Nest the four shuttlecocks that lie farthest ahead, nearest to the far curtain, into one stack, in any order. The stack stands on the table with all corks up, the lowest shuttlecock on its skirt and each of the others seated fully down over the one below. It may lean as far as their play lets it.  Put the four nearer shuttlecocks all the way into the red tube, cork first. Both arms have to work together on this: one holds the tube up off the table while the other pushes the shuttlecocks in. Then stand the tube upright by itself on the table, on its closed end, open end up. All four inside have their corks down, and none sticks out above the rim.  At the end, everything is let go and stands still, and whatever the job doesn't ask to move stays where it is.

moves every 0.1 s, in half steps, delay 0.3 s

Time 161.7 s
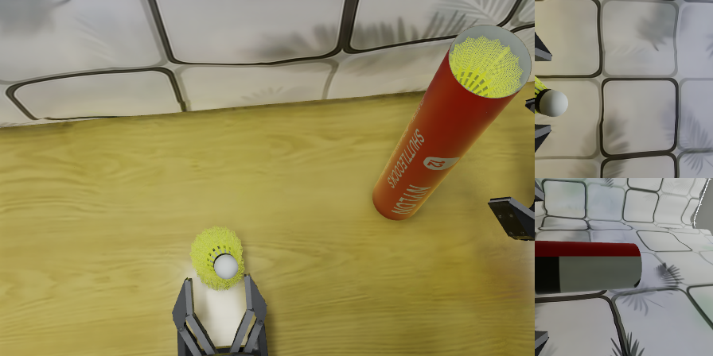C572 R553639305418457538542500591107e601644204 L483677278492475597600501509060e431651188

L501498484
L503498486
L503498488e511498481
L503498488e513498479
L501500488
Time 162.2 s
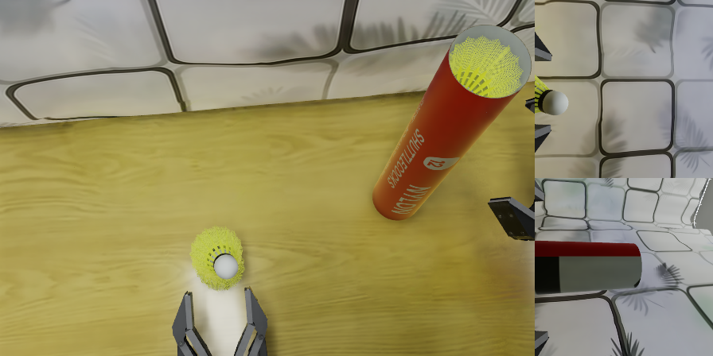C572 R553639305418457538542500591107e601644204 L484677274491475596600501509060e431650185

L501498490
L503496492
L503496490
L501498490
L501498490
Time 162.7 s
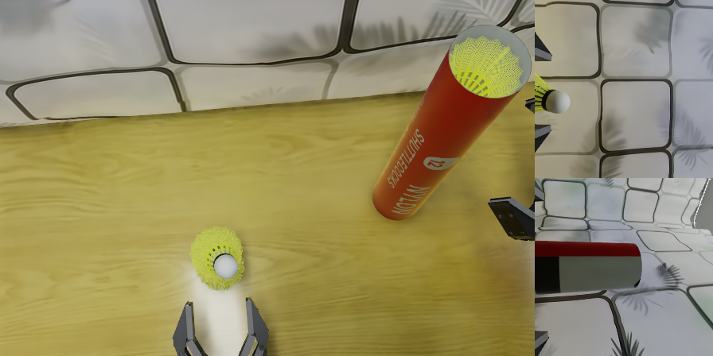C572 R553639305418457538542500591107e601644204 L484677272492475597600501509060e432649182

L501498490e509498485
L503498488e511498483
L501500492
hold
hold
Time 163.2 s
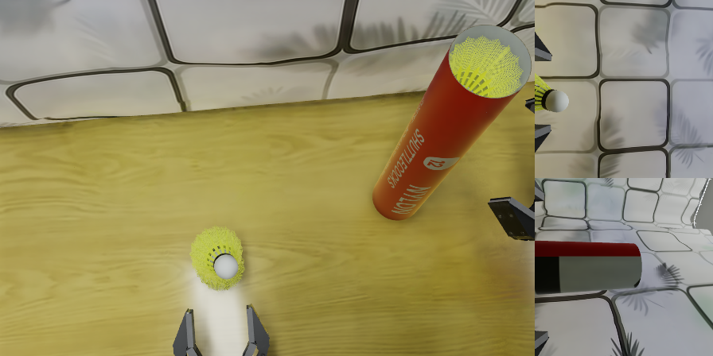C572 R553639305418457538542500591106e601644204 L484676269492475597600501509060e432649180

hold
hold
hold
hold
hold
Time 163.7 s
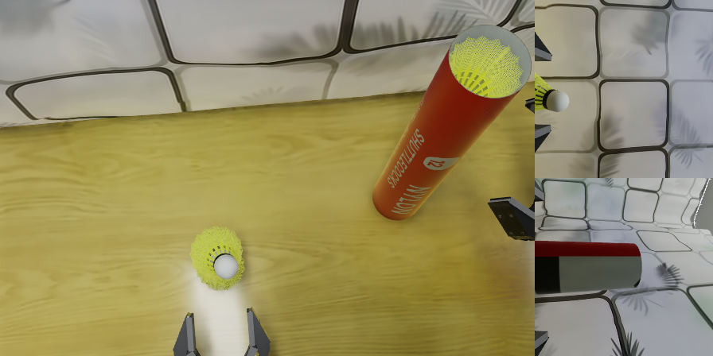C572 R553639305418457538542500591106e601644204 L484676269491475596600501509060e433649179

hold
hold
hold
hold
hold
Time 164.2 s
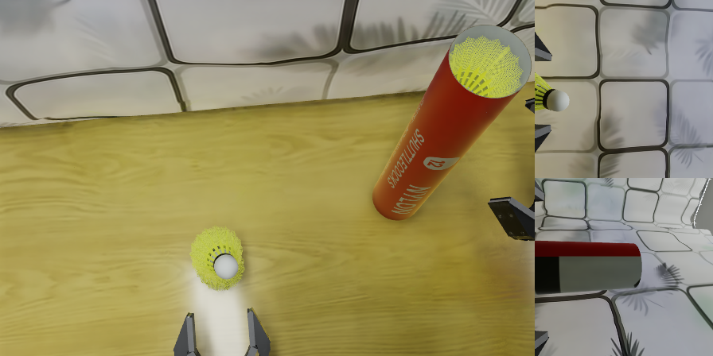C572 R553639305418457538542500591106e601644204 L484676269491475596600501509060e433649179

hold
hold
hold
hold
